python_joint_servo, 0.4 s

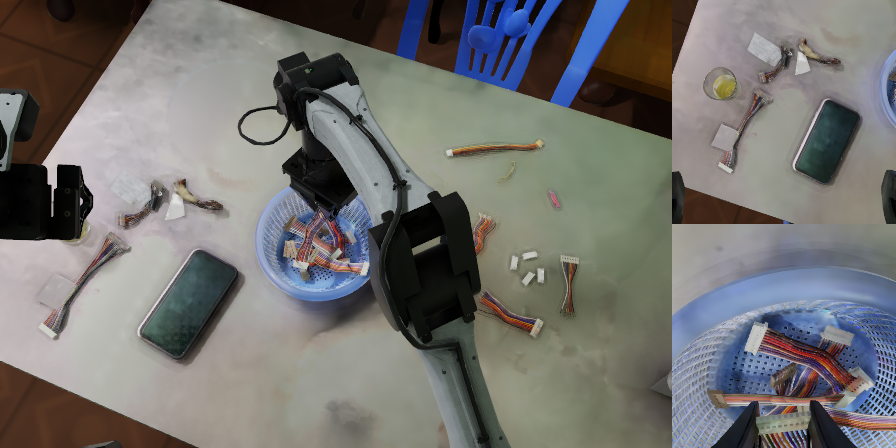R joints 28 143 133 -88 -4 64, 394 -9 66, -15 0 -99, -58 -81 9, 25. L joints 13 76 98 -85 7 12, 268 273 318, 46 -1 -89, 0 -100 2, 98. Camera 0 -42 872, 42 2 -91, 4 -100 0
right.servo_j([0.484, 2.503, 2.329, -1.534, -0.071, 1.109])
right.gripper.move(0.025)
left.servo_j([0.235, 1.328, 1.707, -1.483, 0.121, 0.202])
left.gripper.move(0.098)

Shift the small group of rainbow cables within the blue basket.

right.servo_j([0.486, 2.511, 2.330, -1.538, -0.062, 1.065])
right.gripper.move(0.018)
